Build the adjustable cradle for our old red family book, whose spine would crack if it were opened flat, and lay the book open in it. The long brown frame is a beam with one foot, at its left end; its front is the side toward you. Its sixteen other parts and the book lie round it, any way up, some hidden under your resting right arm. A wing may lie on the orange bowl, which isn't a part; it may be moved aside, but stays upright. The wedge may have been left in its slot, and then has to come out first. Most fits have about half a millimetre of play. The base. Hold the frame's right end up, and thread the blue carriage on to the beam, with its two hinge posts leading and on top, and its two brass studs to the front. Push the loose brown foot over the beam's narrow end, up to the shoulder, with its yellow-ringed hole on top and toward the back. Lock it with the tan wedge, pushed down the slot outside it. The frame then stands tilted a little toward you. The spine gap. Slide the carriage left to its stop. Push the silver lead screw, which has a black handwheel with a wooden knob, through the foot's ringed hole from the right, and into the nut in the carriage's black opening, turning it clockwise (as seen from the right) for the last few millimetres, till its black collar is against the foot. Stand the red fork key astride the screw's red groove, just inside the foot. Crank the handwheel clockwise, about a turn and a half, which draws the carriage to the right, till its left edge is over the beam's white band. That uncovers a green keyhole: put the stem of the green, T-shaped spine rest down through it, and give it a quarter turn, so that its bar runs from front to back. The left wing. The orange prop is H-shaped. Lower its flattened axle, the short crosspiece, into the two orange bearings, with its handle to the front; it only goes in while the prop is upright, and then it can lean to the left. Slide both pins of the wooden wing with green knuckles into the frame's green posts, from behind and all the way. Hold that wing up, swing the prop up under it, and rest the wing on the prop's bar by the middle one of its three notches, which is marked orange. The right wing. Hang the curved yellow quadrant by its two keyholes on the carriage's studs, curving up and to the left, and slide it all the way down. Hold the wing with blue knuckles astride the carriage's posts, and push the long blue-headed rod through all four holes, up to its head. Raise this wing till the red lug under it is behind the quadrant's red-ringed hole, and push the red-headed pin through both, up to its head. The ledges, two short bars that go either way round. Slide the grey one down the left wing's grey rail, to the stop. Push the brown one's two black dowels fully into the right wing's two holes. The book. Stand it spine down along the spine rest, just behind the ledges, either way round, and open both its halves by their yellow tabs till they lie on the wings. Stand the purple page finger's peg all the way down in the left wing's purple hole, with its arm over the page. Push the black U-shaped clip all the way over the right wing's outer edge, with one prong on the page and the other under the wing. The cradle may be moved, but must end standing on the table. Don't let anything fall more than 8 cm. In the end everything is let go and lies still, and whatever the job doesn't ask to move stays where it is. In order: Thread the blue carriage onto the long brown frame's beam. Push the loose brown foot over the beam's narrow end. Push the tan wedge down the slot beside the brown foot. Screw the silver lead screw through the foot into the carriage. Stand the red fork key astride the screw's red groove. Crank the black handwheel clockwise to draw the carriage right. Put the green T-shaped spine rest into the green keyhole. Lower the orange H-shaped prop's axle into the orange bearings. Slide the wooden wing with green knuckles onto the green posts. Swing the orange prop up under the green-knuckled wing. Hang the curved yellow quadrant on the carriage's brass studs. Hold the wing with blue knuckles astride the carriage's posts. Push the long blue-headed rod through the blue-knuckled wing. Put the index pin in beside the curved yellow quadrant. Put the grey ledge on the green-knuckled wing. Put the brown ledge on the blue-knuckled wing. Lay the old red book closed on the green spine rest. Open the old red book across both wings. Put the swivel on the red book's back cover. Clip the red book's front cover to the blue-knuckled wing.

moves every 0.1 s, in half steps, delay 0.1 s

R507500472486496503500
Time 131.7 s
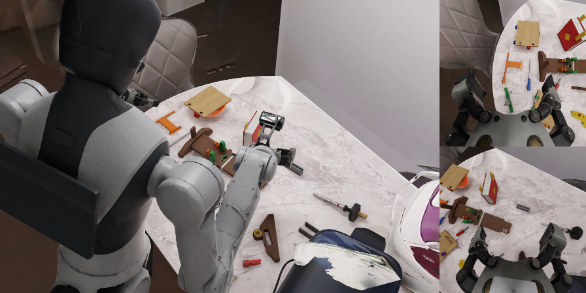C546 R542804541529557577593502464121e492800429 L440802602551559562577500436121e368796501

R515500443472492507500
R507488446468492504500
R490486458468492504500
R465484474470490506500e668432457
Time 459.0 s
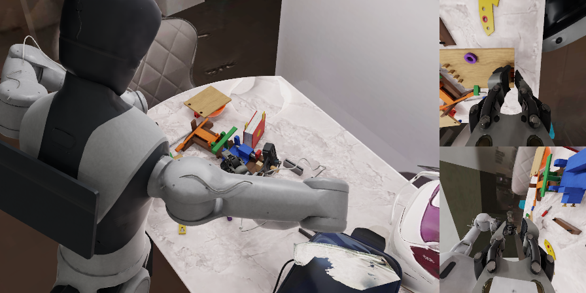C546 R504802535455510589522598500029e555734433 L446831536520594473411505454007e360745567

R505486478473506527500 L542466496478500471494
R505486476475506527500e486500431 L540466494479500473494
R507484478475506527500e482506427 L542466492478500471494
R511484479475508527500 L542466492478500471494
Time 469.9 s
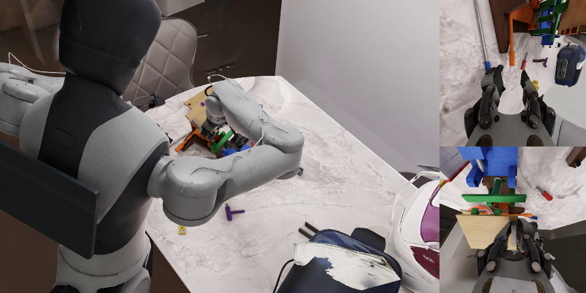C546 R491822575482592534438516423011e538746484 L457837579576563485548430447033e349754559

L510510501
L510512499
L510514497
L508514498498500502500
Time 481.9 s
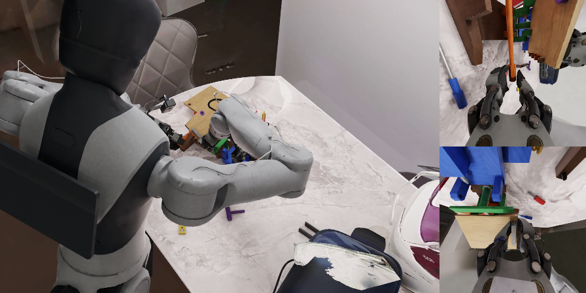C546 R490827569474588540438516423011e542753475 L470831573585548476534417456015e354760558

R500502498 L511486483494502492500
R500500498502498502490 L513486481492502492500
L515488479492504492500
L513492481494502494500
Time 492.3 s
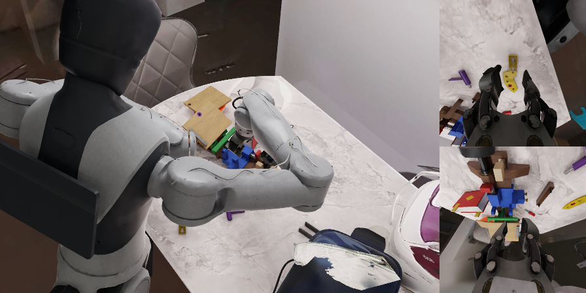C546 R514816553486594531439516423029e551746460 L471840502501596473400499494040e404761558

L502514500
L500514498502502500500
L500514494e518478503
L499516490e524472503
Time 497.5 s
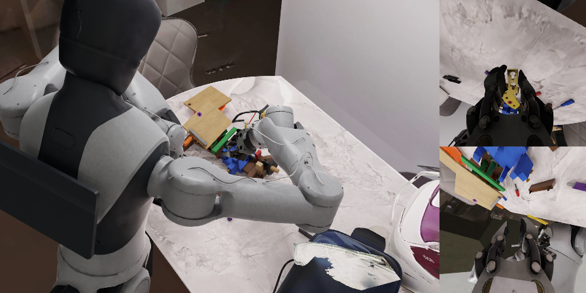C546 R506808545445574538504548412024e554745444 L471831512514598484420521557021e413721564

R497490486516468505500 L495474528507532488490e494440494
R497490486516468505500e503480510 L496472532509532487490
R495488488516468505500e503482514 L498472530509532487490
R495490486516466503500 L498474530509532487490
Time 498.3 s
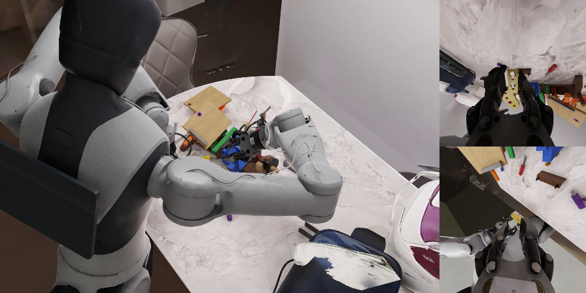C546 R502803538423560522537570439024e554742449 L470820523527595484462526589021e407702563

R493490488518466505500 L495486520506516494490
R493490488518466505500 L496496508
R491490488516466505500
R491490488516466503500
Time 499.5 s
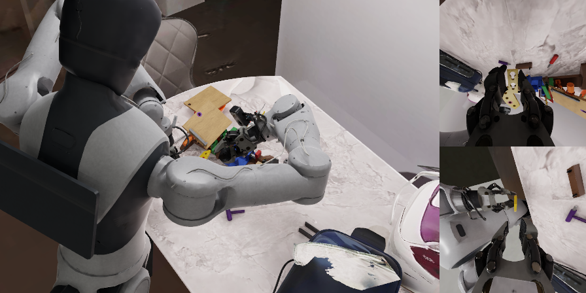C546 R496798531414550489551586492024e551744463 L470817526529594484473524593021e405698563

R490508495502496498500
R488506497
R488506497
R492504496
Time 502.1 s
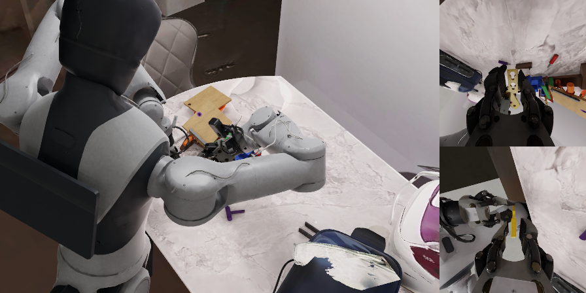C546 R481809528415551488552585493024e549740468 L470817526529594484473524593021e405698563

hold
hold
R500498500500500500476
R500498500500500500476
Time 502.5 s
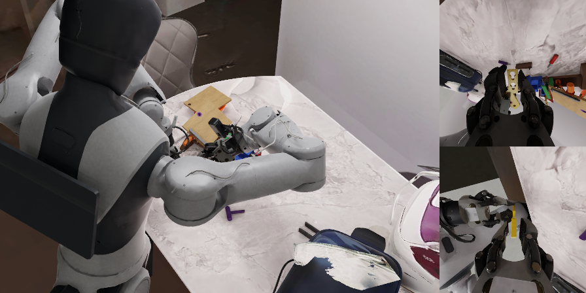C546 R481809528415551488552585493018e549740468 L470817526529594484473524593021e405698563

R500500500500500500488
R500500500500500500494
R500500500500500500494
R500500500500500500494
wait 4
L500500500500500500520
L500500500500500500520
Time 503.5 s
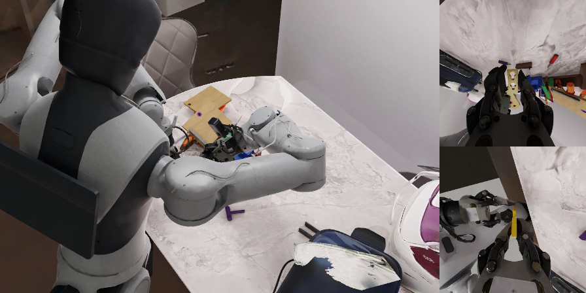C546 R481808528415551488552585493006e549740468 L470817526529594484473524593022e405698563

L500500500500500500517
hold
hold
hold
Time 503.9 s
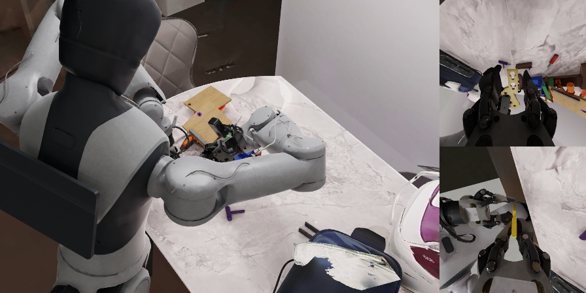C546 R481808528415551488552585493006e549739468 L470817526529594484473524593040e404697563

L494478504
L486454509
R508472504510494491494 L490458509491492490500
R516444507519486481494 L496476506485484483500
R517446511517490485494 L492492504487486489500
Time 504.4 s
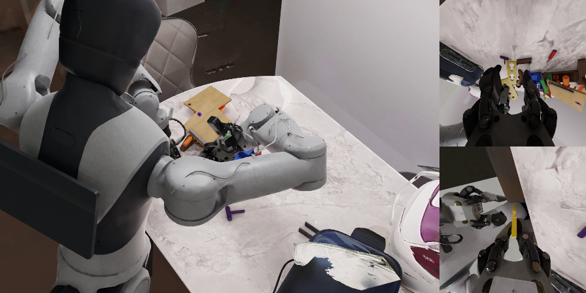C546 R481806528418555486556583498006e550737468 L469810528534592482471529591040e397694563

R519458511517488485494 L494502500485486487500
R524466509521484477494 L500506502479480479500
R523468513525482475494 L496512502477476479500
R523478513527482477494 L496512502477476479500
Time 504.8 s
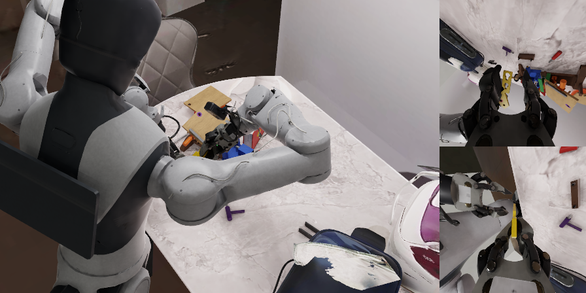C546 R485798530428568487566573516006e551729467 L470809529549584477465543583040e387700568

R523494513527482477494 L496512500477476477500
R523502513525482477494 L496512502477476477500
R523510511525482477494 L496514500477478479500
R523516511525482477494 L496514502477476479500
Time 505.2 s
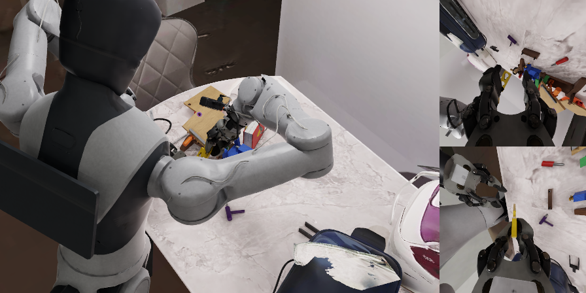C546 R490798533443581492574556538006e551724466 L471810530567570474462562568040e377710571

R522520509523482477494 L498512504477476479500e454564504
R523522511523482477494 L496514504477476479500
R522526509525482477494 L500510506477476477500
R522530509525482477494 L500512504477476479500
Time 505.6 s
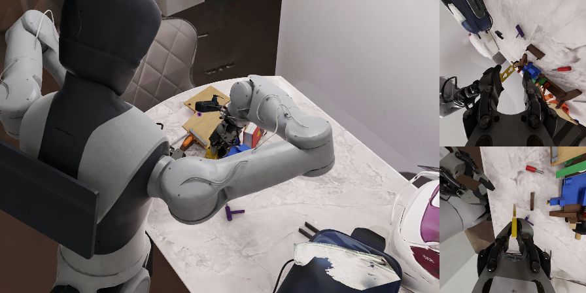C546 R495803535459591501575534557006e551722465 L472811531582553477464578551040e369721572

R520542507523482477494 L498510502487486489500
R520552507523484477494 L496508498496496498500
R518564503519486479494
R516572501517486481494
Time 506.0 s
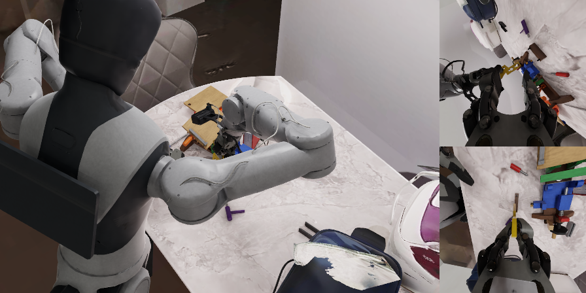C546 R500812538475596514571508570006e551723464 L471812531587545479466584542040e367727572

R510560499513488485494
R506554496507490490494e502532500
R506550502508492492494e500534502
R506546502508496494494
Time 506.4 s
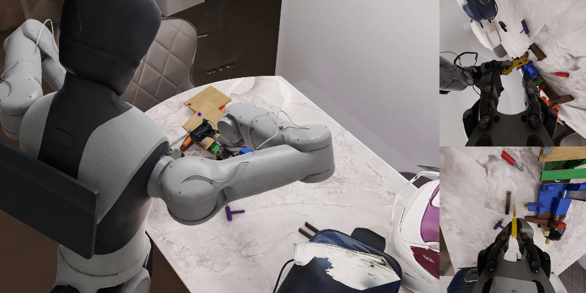C546 R503823539483596522564494576006e551728465 L471812531587545480466584542040e367728572

R508536502506498494494
R506530500504498496494
R506522502
R508514504500500498494
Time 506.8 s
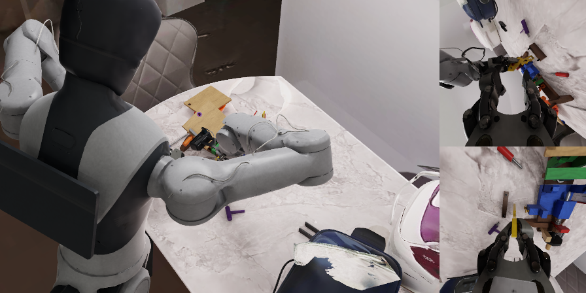C546 R504830540486596526562488577006e551731466 L471812531587545480466585541040e367728572

R511508509
R511504511
R511504511502500500494
R511504511
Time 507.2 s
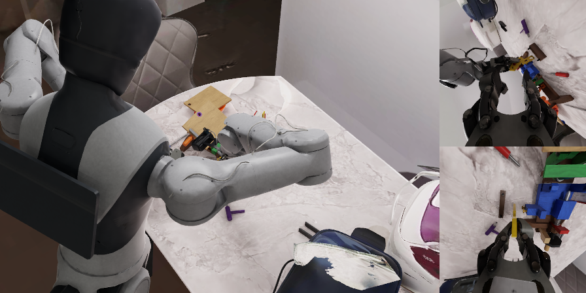C546 R505831541487596526562487578006e551732467 L471812531587545480466585541040e367728572

R511504509
R506502506
hold
hold
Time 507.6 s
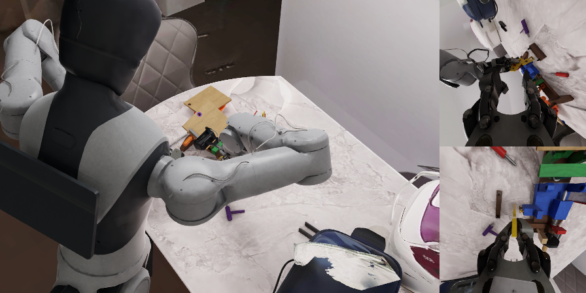C546 R507831543487596527562487577006e551732467 L471812531587545480466585541040e367728572

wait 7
R506502508
R511502513498500498494
R509502510
R502500504
R504498502
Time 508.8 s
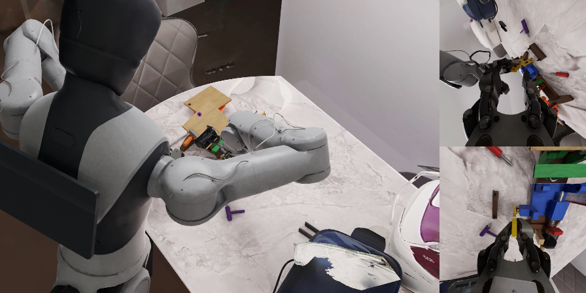C546 R508832545487596526562487578006e550732468 L471812531587545480466585541040e367728572

R504498504
R504498506
R504500506
R506500506
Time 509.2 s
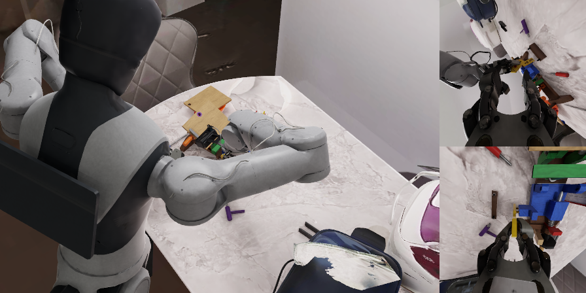C546 R508832545487596526562487578006e550732469 L471812531587545480466585541040e367728572

R508498508
R511496509
R511496509
R511496511
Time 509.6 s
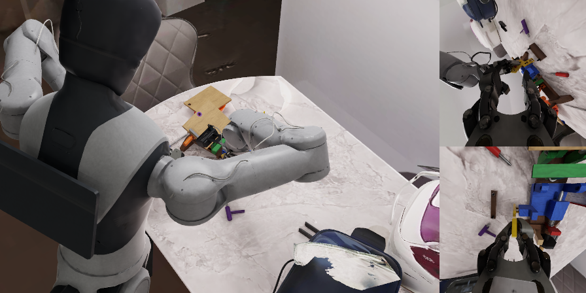C546 R509832546487596525562488578006e550732469 L471812531587545480466585541040e367728572

R506498506
R502498502
hold
hold
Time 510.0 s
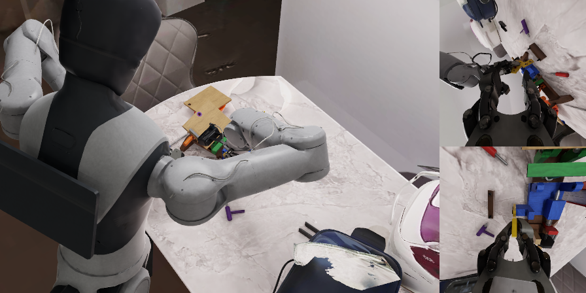C546 R510831547488596526562487578006e550732469 L471812531587545480466585541040e367728572

R502500500500498500494
R502504498500496498494
R504506500
R504508500
R502508500
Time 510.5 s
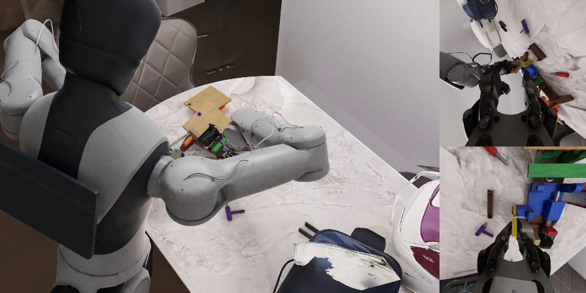C546 R510832547488596526560487579006e549732470 L471812531587545480466585541040e367728572

R502508500
R502510498
R502510498
R504508498
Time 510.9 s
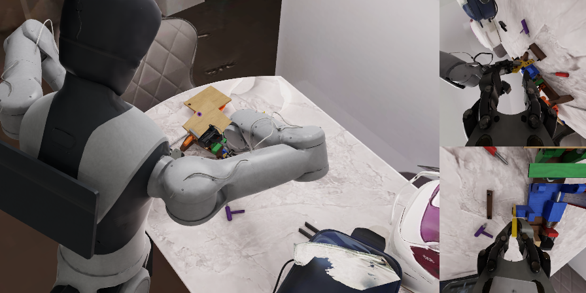C546 R510833547488596526560487579006e549732470 L471812531587545480466585541040e367728572

R504508498
R502508498
R502508498
R502506498
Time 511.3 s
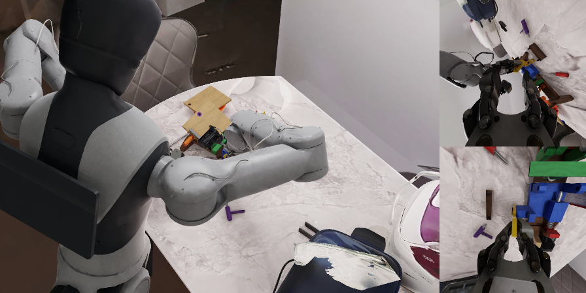C546 R510834547488596526560487579006e549733470 L471812531587545480466585541040e367728572

R502504498
R502504498
R502504498
R502504498
R502504498
R502504498
R502504498
R502504498
R502504498
R502504498
R502504498
R502504498
R502502500500500500518
R500500500500500500518
R500500500500500500514
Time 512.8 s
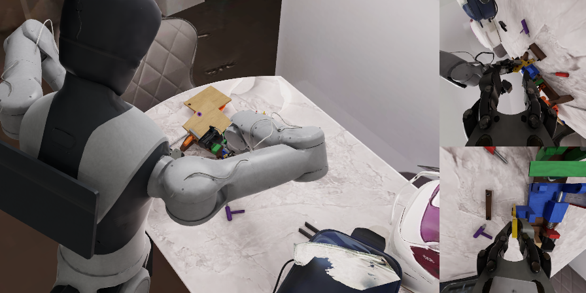C546 R511834547488596526560487579015e549733470 L471812531587545480466585541040e367728572

hold
hold
hold
R500490496 L483510523496494494487
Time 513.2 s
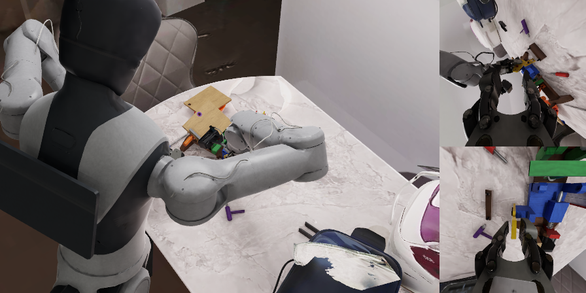C546 R511834547488596526560487579023e549733470 L471812531587545480466585541040e366728572

R502480494 L468522546493488486487
R504474494 L457534556493486488492
R515468489 L465532558493486490500
R525464483 L475528565493484490500
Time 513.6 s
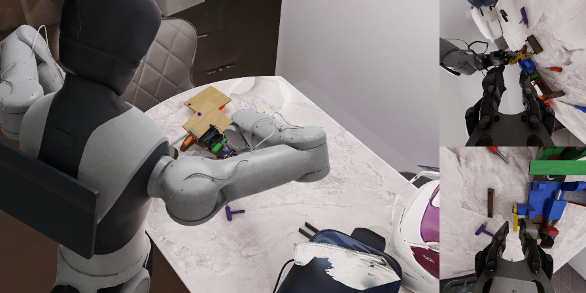C546 R511831546488596525560487579023e550731468 L466815540592535485472589535028e361732570

R531462482 L481526567493484490500
R539468478 L486524569494484492500
R547472474 L490522571494484492500
R551476471 L491520567493486490500e489532491
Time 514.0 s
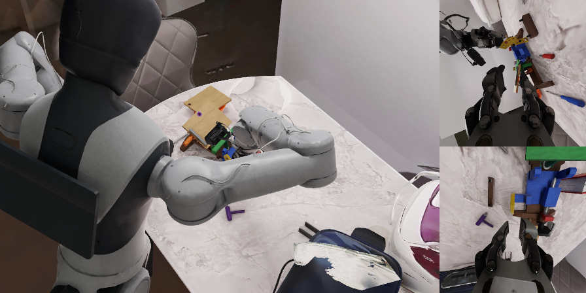C546 R517825542487596526560487579023e553728462 L463819554596528494475593527028e359736569

R529484484 L491522567493484490500e489536491
R510494495e503506486 L492522571491482490500
Re502508494 L493520566494484492500
L495520566494482492500
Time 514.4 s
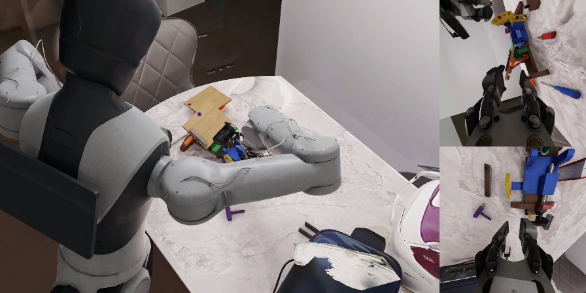C546 R522823540488596526560486579023e554727456 L461823569598520504479596519028e358742567

L497518566494482492500e495536486
L497520564494484494500e491540484
L496518570494480492500
L498516570494480492500
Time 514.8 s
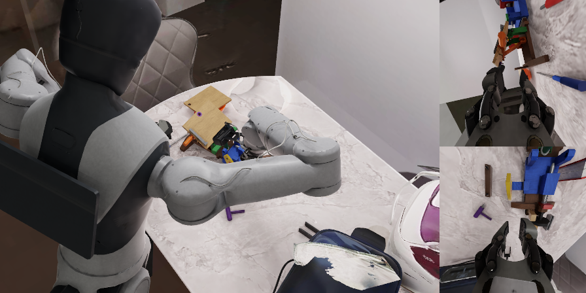C546 R522823539488596526560487579023e554728456 L460826584597515517483598511028e358749565

L501518564494482494500
L503516566496482496500e501538484
L505514566496482496500e499542480
L504512570494480494500
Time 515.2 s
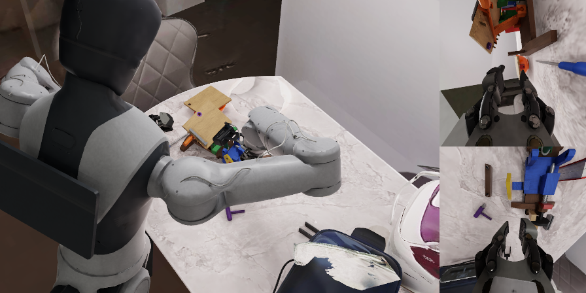C546 R522823539488596526560487579023e554728456 L460829598595512530485599505028e361755564

L508514568494484496500
L511512565496484496500
L512512567496484496500e521536485
L508508534498492498500e505528484
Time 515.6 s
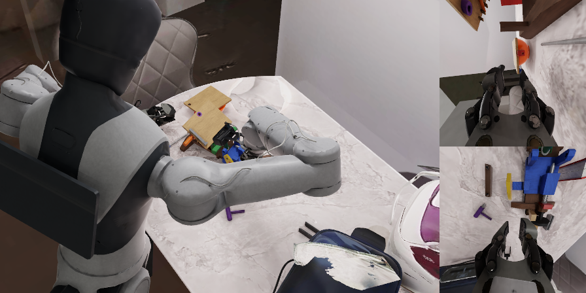C546 R522823539488596526560487579023e554728456 L462832613590511541488599499028e364761562

L506506532498492498500
L510510536498492500500
L514506537498492498500
L511508527498494500500
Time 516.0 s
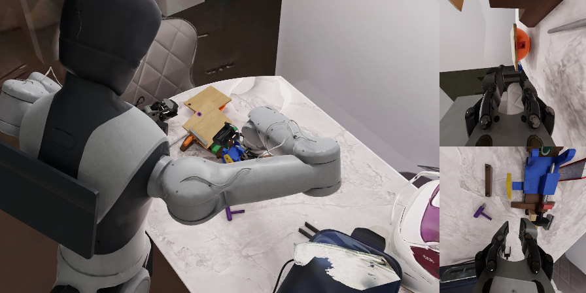C546 R522823539488596526560487579023e554728456 L463833621588511547489599497028e368765560

L509506524498494500500
L507504514e505518488
L510504507e505520488
L510506505
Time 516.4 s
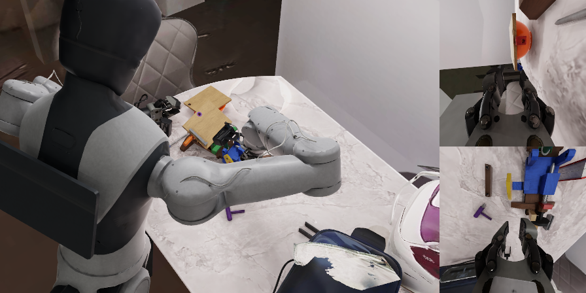C546 R522823539488596526560487579023e554728456 L465834625586511549489599496028e371768558

L514504505
L514506503
L512506505
L512506503
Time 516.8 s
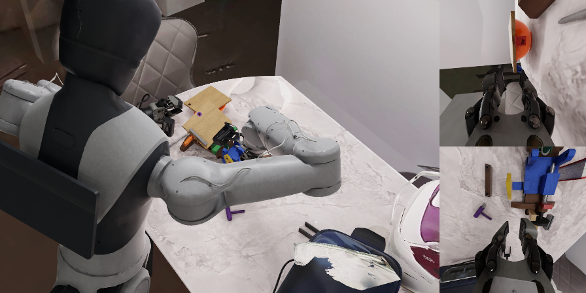C546 R522823539488596526560487579023e554728456 L467835627586511550490599496028e374770557

L508504502
L504502498
hold
hold
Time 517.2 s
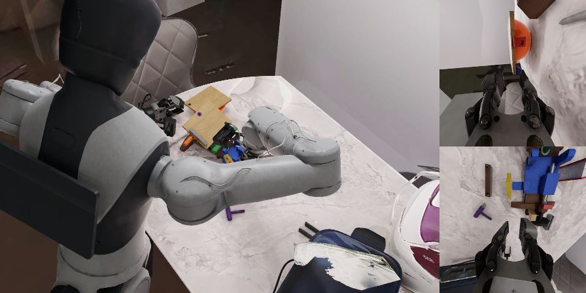C546 R522823539488596526560487579023e554728456 L468836627586511550490599496028e376771557

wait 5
L510504505
L519508511
L518506509
L515504509
L513502509
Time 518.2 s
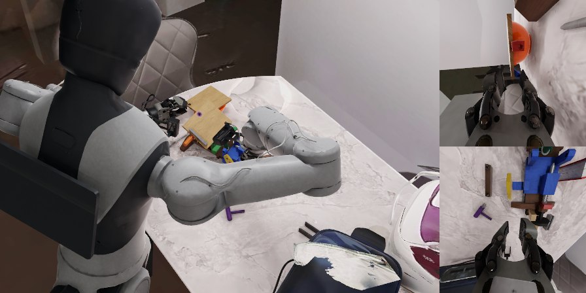C546 R522823539488596526560487579023e554728456 L471837628586511549490599496028e381772555

L512500507
L510500507
L511498509
L511498509
